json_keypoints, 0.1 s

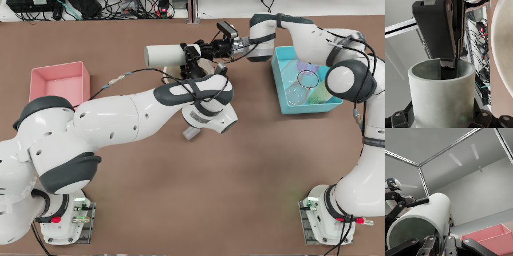R 554 18 283, -28 91 29, 86 37 -34, 6. L 525 48 306, 88 46 -7, -20 23 -95, 74. Camera -62 -14 1057, 35 2 -94, 0 -100 -2
{"right": {"points": [588.2, -91.9, 248.5, 543.2, 13.1, 287.6, 565.4, 22.7, 278.8]}, "left": {"points": [418.6, -8.0, 314.1, 515.5, 58.7, 261.5, 533.7, 36.7, 350.7]}}

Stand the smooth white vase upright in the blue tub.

{"right": {"points": [583.7, -125.2, 278.9, 541.2, -14.1, 297.7, 558.1, -8.0, 289.0]}, "left": {"points": [415.9, -30.6, 334.8, 513.7, 25.6, 285.7, 526.6, 23.0, 337.7]}}
